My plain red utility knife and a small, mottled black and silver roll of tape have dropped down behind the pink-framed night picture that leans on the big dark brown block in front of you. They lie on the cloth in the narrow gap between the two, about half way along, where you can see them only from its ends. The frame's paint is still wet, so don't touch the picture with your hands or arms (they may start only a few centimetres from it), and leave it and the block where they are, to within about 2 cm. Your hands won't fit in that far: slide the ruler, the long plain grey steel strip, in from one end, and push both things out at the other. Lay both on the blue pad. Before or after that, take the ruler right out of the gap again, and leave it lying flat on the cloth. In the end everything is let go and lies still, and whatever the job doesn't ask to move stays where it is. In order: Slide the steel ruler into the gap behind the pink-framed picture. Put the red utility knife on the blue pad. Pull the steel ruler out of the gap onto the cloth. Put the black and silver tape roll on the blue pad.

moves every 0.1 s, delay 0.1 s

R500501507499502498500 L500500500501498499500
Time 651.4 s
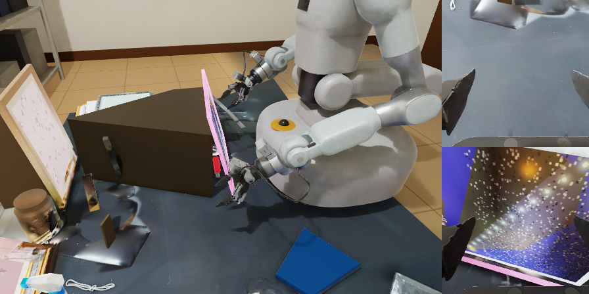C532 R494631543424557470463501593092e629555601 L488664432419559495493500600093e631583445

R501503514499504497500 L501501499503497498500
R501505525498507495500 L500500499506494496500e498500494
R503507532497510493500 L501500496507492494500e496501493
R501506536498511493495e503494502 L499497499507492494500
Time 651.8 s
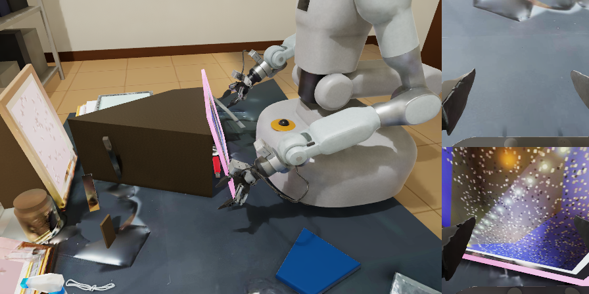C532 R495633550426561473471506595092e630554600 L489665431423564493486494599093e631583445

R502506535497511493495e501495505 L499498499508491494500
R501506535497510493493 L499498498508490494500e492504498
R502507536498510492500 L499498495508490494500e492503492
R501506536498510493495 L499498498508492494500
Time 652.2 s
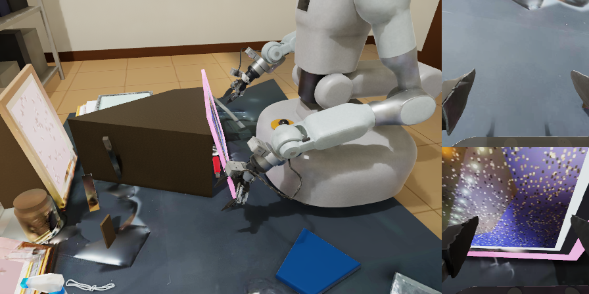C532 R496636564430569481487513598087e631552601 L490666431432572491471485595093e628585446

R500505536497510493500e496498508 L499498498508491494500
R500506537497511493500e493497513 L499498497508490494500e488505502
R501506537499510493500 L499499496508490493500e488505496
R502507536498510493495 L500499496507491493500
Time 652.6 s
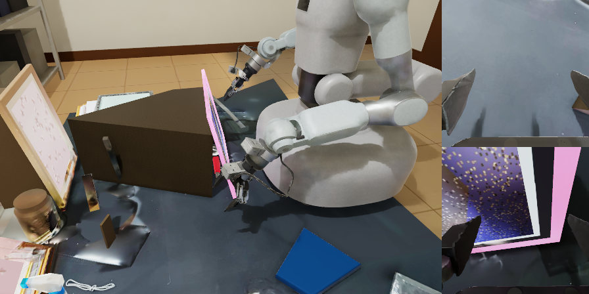C532 R497639578435575488504519598083e630552603 L491667430441580492457477587093e624587448

R500506536497511493495e491499513 L499498498508490494500
R500507537498511493494e488497519 L500499498509490494500e486504497
R501507537499509493500 L499499496508490494500e487502480
R502507536498510492500 L501500494507491493500
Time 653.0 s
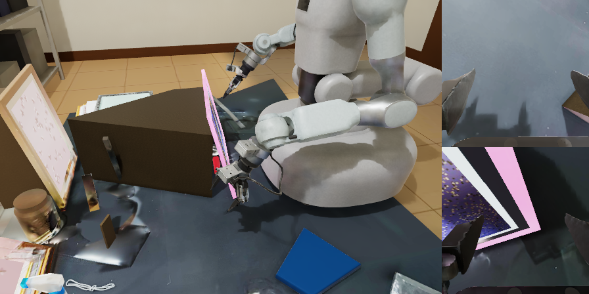C532 R498642592443582494521522595078e626553606 L492667430451587495442472576093e618589449

R500506537497510493500e487500515 L501501498508491493500
R499505537497511494495e485495522 L501502496508491493500e485503489
R502507540499510492495 L501502497508491493500e484503490
R502508536498510492494 L501502495507491493500
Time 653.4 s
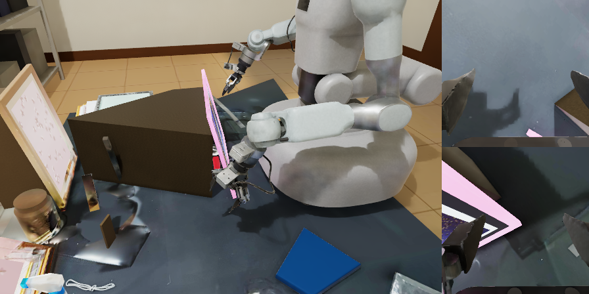C532 R499645606452588498538523590074e622553611 L493668429461592500429470564093e612590445

R499506537498510493500e483497519 L501501496508490493500
R500506537498510493500e480489526 L501501497508490493500e484502493
R502506539498510492500 L501502497508490493500e485500486
R503508538498511492495 L502503495508491493500
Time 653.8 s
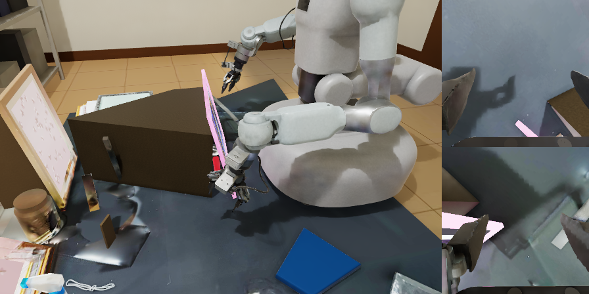C532 R499648620462593499553522582070e615552618 L494668429470595507418471549093e605591443

R500507538498511493495e479490522 L502502496508491493500
R501507537497510493494e477484526 L502502496508490493500e485499486
R504507540498510492500 L501502498508490493500e487497478
R505508540498510492500 L503503494507491492500
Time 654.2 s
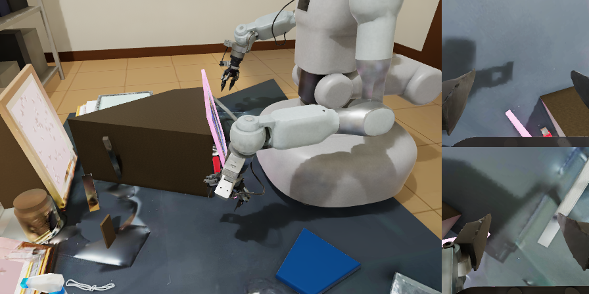C532 R500651633473596500567519572065e606549626 L495669428479597515409475533093e598592440

R501507538498510492500e472483523 L502503498508491493500
R501507538498511492495e469476527 L502502497509490493500e488496482
R505507539499510491495 L502502498509490492500e489494475
R507509538498510491494 L503503493507491492500
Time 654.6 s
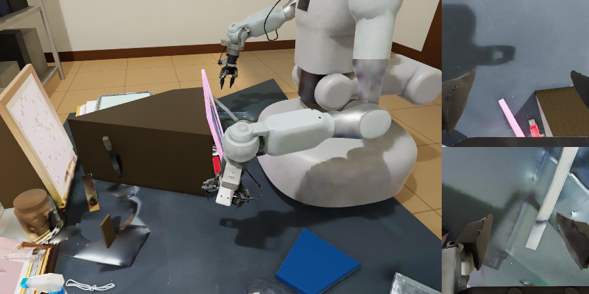C532 R501654648484599499579514560061e595543634 L496669427486596525403482517093e593591434

R502508537497510492500e466482517 L503503498508491493500
R501505524499507496500e474476517 L502503498505494495500e496494482
R504504525501506496500 L501502499504495496500e497492476
R507507521498506494500 L503502496504495495500
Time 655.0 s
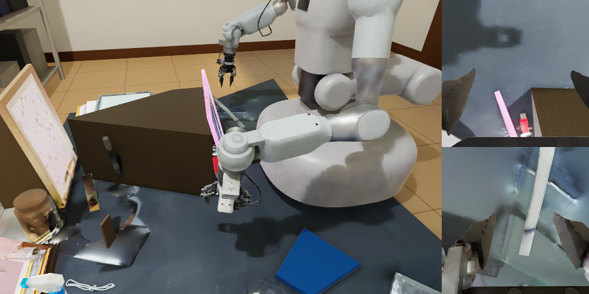C532 R501656659492600497586509550057e584537640 L497670427491594533401489505093e589589428

R502504524499506495500e472486509 L502502498505494495500
R500501515500504497500e477480510 L500501498503496497500e499493483
R504502515500503497495 L500501499502497498500e501491478
R504504512499503497495 L503501496501498497500
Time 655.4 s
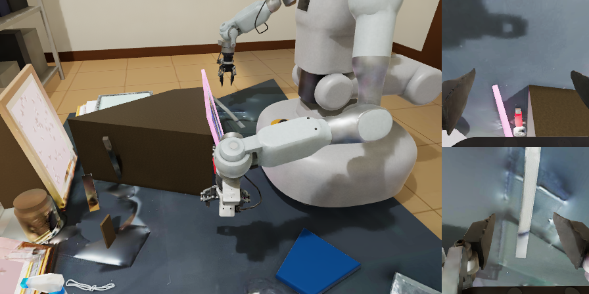C532 R502658666497600495590505544056e575533642 L497670426494592538400494498093e587586422

R501502512500503497500e485495502 L502501499502498498500
R499501510500503498500e485493503 L500501500502497498500e499492484
R501501511500502498500 L500501499502497498500e500490479
R502502509499502498500 L502501496501499498500
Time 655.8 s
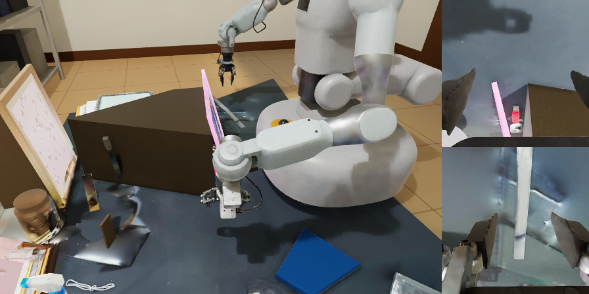C532 R503659669500600494592502540053e570532643 L498670426495591541400497494093e587584416

R500501508499503499500 L502501499502498498500
R500502507500503499500 L501501499502498498500e499492486
R501501505 Le500492486
Re495496501 L501501496
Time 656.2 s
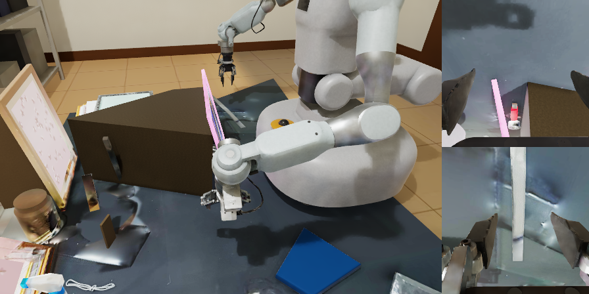C532 R503659672502600493593501537053e568533642 L498671426496590543400499492093e586582412

Re496495501
hold
hold
hold
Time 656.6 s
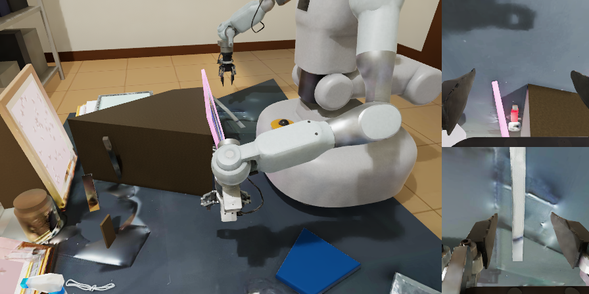C532 R503659672502600493593500537053e567532643 L498671426496590543400500492093e586581411

hold
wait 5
R499507502501500500500
R498514505503500501500
R497525506505500502500
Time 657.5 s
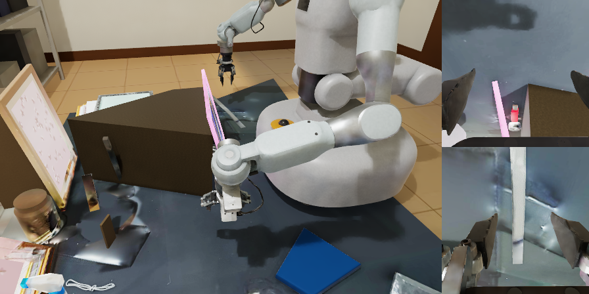C532 R503661674502600495593500537053e566534642 L498671426496590543400500492093e586581411

R497532508506499503500
R496535507506499503500e493520492
R497534509507500503500e491519491
R497533511508499503500
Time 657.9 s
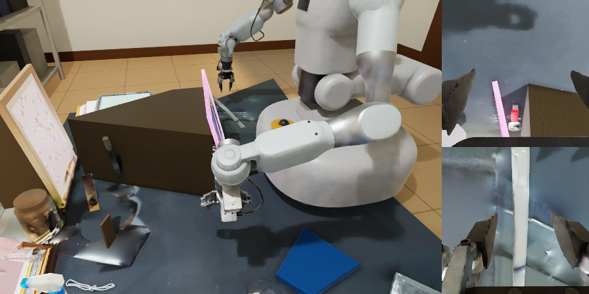C532 R500673678497600505592501538053e565542639 L498671426496590543400500492093e586581411

R498535509507500503500
R499522503503500501500
R499518503503500501500
R496519508505500502500
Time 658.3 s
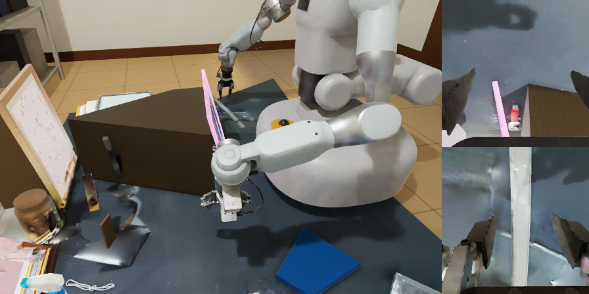C532 R499684682493599514592501539053e562550634 L498671426496590543400500492093e586581411

R500523503504500501500
R501514502e492506495
R500510502502500501500e492503497
R500510505503500501500
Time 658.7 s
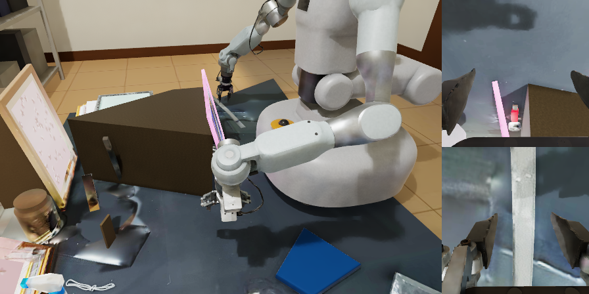C532 R498690683491598518592501540053e559555631 L498671426496590543400500492093e586581411

R500511503502500500500
R500510501502500500500
R500508501
R501509500501500500500
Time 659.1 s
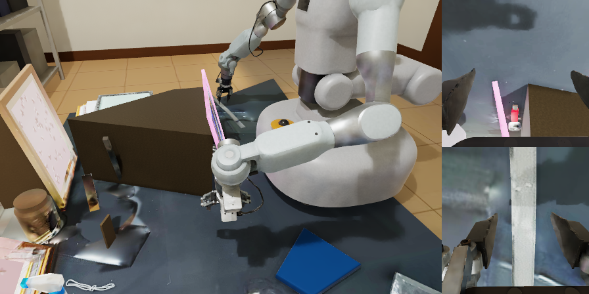C532 R497693685490597522592500540053e557557629 L498671426496590543400500492093e586581411

R500509500501500501500
R500508501501500501500
R502505500
R501502499
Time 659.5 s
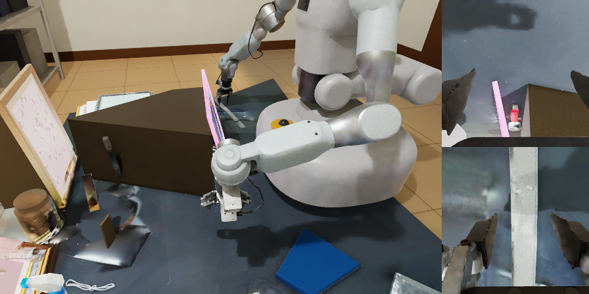C532 R497696686489597524592501540053e555559627 L498671426496590543400500492093e586581411

R501502499
R501502499
R501502498
R501502497
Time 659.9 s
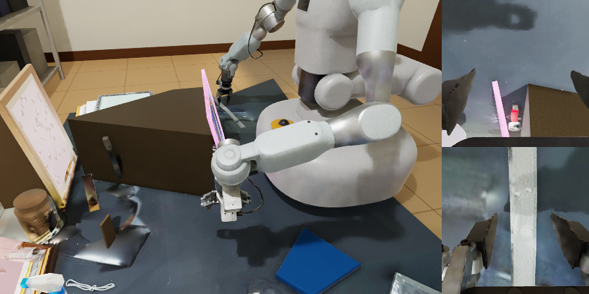C532 R497696687489596524592501540053e555559627 L498671426496590543400500492093e586581411

R501501498
hold
hold
hold
